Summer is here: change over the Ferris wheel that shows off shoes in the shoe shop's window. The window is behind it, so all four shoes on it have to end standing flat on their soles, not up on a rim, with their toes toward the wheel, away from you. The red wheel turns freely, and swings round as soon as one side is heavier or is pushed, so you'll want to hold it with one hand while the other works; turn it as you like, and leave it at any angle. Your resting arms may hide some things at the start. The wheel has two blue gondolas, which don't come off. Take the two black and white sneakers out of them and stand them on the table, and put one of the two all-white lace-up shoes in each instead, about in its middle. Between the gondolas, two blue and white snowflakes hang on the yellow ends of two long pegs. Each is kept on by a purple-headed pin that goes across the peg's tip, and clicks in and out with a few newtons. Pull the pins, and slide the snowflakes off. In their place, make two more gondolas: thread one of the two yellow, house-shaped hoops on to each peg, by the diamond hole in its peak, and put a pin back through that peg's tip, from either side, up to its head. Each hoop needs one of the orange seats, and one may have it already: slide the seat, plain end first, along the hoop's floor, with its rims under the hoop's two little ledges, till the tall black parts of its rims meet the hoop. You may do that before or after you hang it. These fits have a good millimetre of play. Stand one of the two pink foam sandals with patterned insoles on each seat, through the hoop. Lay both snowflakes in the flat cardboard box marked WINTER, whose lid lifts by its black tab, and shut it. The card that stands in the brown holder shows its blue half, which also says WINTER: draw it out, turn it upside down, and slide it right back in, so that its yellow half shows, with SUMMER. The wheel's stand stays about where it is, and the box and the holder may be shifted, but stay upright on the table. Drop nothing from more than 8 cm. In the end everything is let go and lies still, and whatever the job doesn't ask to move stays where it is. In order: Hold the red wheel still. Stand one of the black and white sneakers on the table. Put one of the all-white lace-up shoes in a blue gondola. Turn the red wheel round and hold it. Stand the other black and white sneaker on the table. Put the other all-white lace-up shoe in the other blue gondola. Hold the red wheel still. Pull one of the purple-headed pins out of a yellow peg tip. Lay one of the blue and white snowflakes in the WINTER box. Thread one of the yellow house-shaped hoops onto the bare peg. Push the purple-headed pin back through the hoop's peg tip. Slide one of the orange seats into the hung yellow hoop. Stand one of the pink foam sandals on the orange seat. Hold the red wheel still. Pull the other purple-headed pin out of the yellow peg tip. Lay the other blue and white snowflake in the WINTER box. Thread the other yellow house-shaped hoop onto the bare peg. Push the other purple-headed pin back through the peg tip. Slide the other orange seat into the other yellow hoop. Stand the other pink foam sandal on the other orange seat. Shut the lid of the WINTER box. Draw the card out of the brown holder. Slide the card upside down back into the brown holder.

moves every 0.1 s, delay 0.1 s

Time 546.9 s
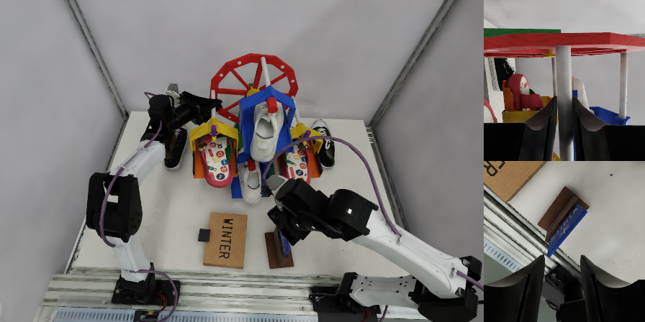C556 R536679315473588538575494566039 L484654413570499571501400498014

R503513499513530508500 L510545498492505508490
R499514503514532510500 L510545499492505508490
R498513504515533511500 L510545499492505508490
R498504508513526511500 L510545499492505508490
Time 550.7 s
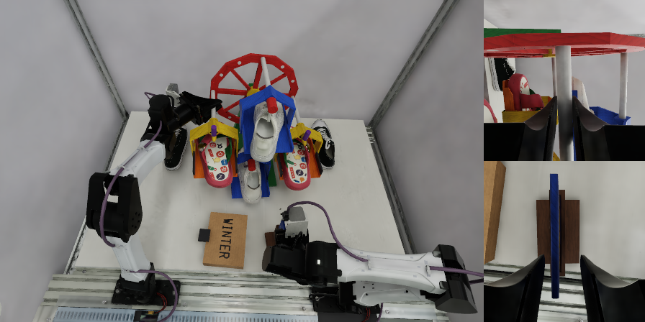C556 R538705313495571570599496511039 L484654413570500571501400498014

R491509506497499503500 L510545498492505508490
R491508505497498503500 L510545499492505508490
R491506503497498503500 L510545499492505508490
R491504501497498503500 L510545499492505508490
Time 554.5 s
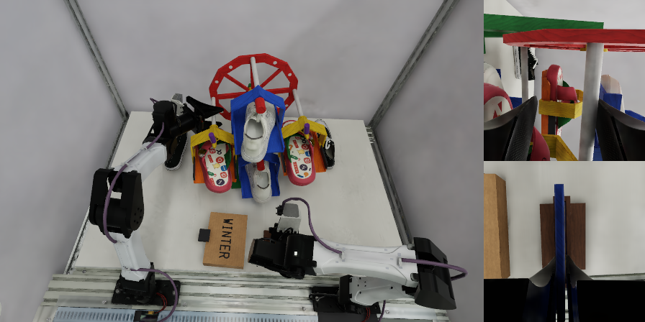C556 R532707316507573568600499491006 L482669412574512566510401507061

R498463497501505500495 L456472483504499500500
R499463498 L471469483506500500500
R500456498 L481453469509501504500
R502454498 L487443455511502508500
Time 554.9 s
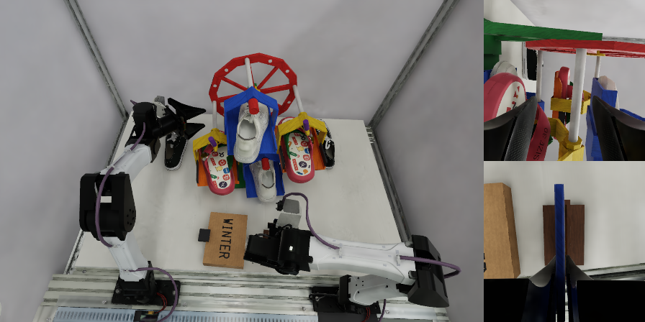C556 R531700316509574567599500486006 L468668410571514569511401509061

R502449498 L490437441511499511500
R503462498 L493445453511499508500
R504467498501499497495 L494454451509496508500
R504474498501499497494 L499475457505492506500
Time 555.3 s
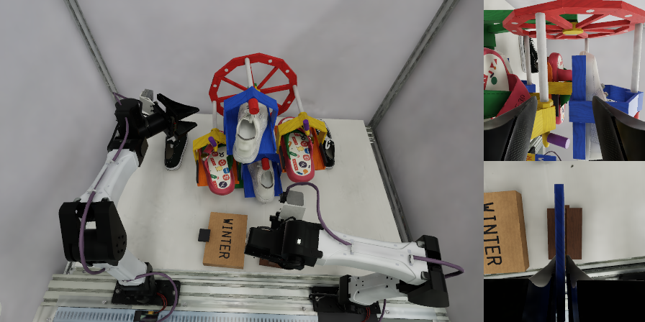C556 R531689316508574567599502486006 L466650395571512570520402497061

R503473498501499497494 L502488455501487505500
R503476498501499497494 L505485455502485504500
R504480498501499497494 L511481455504483503500
R503481498 L512484458504482501500
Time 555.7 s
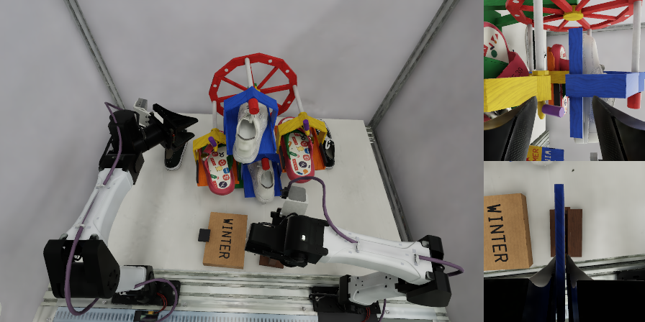C556 R531683316508574567599502486006 L468650381563517576525403500061

R503481498501499499494 L511491459502480500500
R502483498 L504493473501482498500
R500487499502499504494 L501494475501482497500
R498489500502498508494 L500497474501483496500
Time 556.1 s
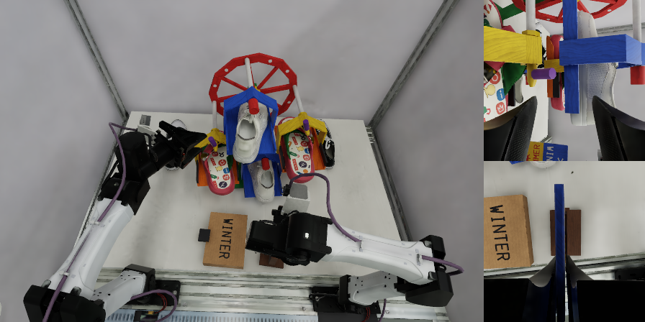C556 R531680316507574567599503486006 L473650368554518582529404502061

R495489500502498513494 L502501467500483495500
R496490500502498511494 L501495473502487494500
R495492500502498512494 L497494475502488493500
R492495502502498513494 L496500476501489493500
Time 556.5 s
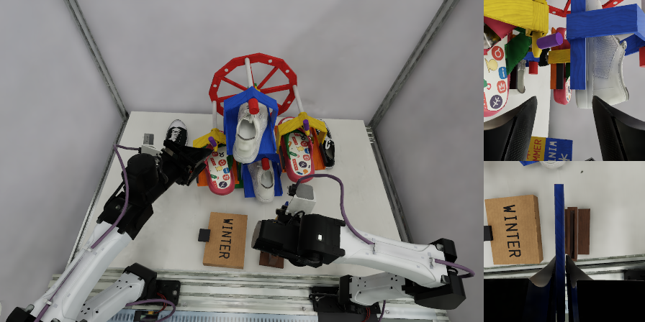C556 R529678316498573568598515487006 L476652357548518586529404504061

R491497502502498515494 L500507468500491492500
R492494502502498513494 L500501473501494492500
R490491503502497514494 L496501475501495491500
R489492503502497515494 L495504476501496491500
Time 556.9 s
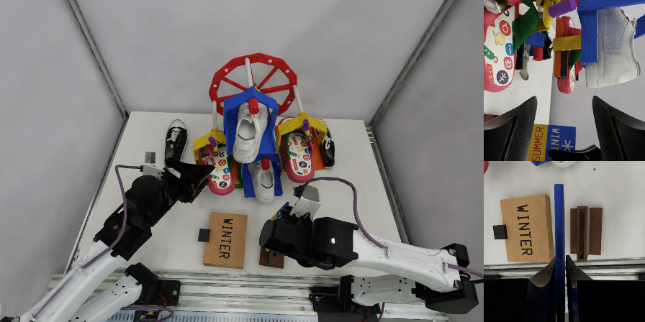C556 R528679316488571569595528488006 L478657347547518586527404505061

R489494503502497516494 L499511469500498490500
R489493502502497514494 L500506473500499491500
R487490502503497515494 L499503474500499490500
R485491503503498516494 L498504475500498489500
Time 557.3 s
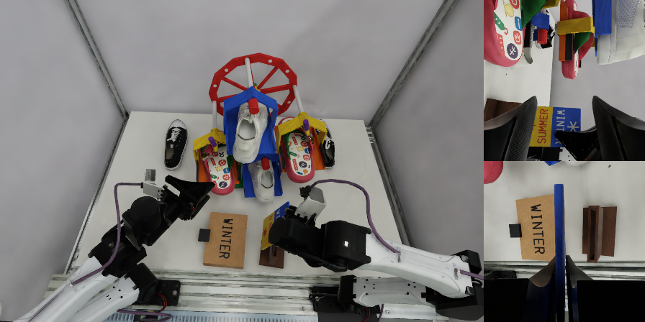C556 R527679317479569569591540489006 L479662337552516584523403504061

R486492503503498517494 L500514469498500490500
R488491503503498515494 L499510475498499491500
R486488503503498516494 L496507478499497490500
R485488503503497517494 L497508477498497489500
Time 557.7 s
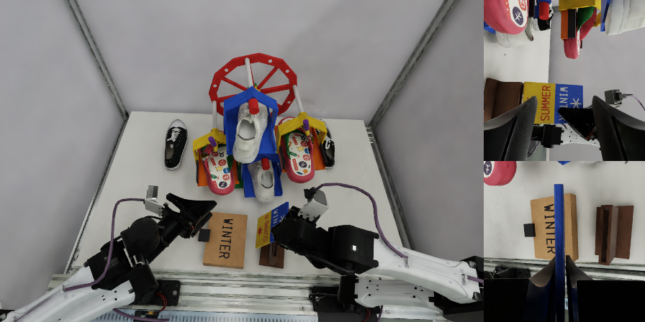C556 R526679317470564570585551489006 L482668326558516580520402504061

R484489503503497519494 L498513471498498489500
R486489502503497516494 L496508479498497490500
R485486502503497517494 L493508484498494490500
R484485503503497518494 L491509486497492490500
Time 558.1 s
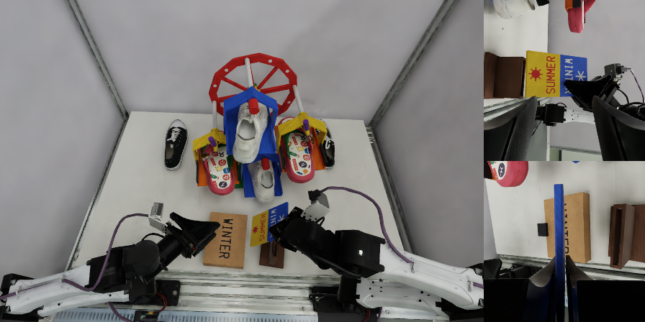C556 R524680318461559571577562491006 L484674315565514575517402503061

R485487503503498518494 L493510481497494489500
R485486502503497517494 L493509483497494489500
R482482502504497521494 L489502500497490490500
R480482504504497526494 L488496510497488491500
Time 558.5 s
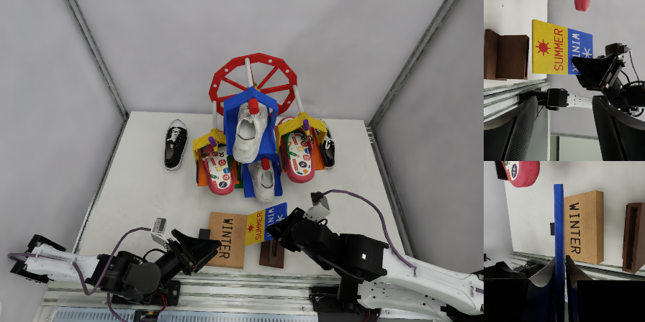C556 R522680318453553571569572492006 L486680304571513569515401503061

R480482504504497530494 L488492514497488492500
R478478504504497533494 L491492511497491493500
R475472503505497536494 L493493508498493494500
R474468503505496537494 L494493507498494494500
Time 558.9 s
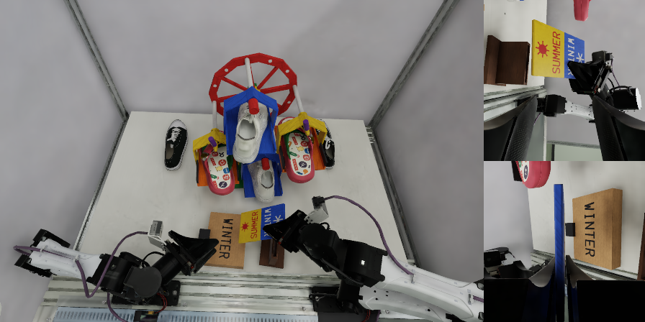C556 R520683320443541571552585494006 L484679306566511574512401505061

R479468502504497530494 L495494505498496495500
R481465503504497530494 L497495503498497496500
R481463502505497531494 L498496501499499497500
R484468501505497528494 L500497500
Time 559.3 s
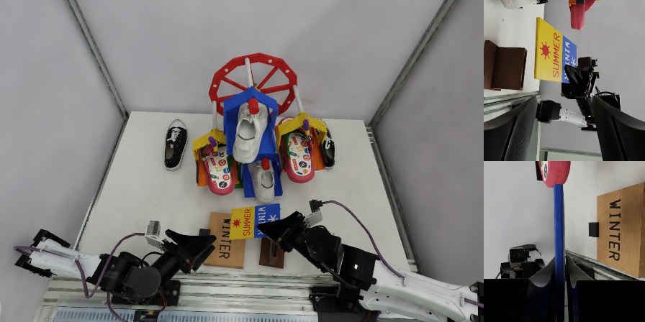C556 R516682321435526571533594496006 L483678308563510577507401507061

R485469501504497529494 L500498499
R484464501505497531494 L501498498
R486466501505497528494 L501499498
R489469500504497522494 L501499498
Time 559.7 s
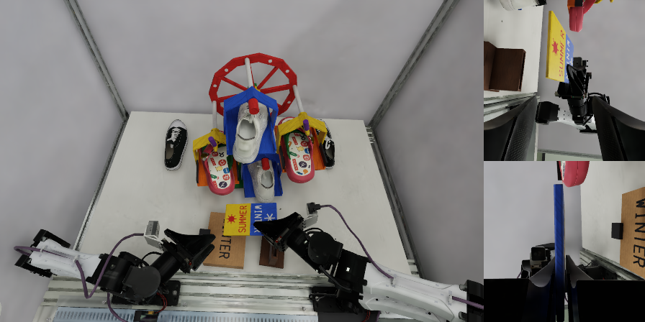C556 R513682322431513572515599497006 L483678308563510577507400507061

R493465499504498517494
R496465498504498514494
R497470497504498512494
R497474497503498509494
